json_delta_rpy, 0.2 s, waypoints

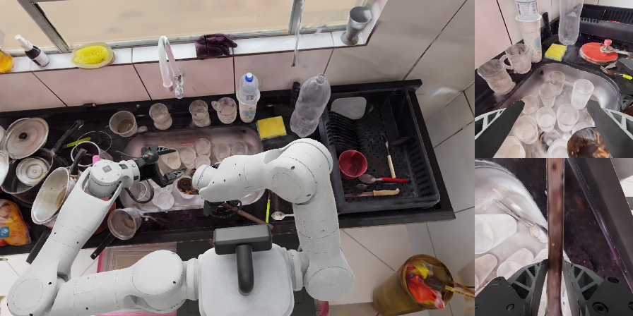R 256 71 68, 3 3 -100, -86 51 -1, 19. L 382 188 184, 39 -72 -57, -88 -47 0, 82. Camera -7 5 1182, 35 -1 -94, -8 -100 -1

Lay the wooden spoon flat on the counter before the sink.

{"right": {"position": {"x": -28.1, "y": 52.3, "z": 1.0}, "rotation": {"roll": 1.6, "pitch": 0.1, "yaw": 17.6}, "grip": 0.00}, "left": {"position": {"x": 0.1, "y": 0.0, "z": -0.2}}}
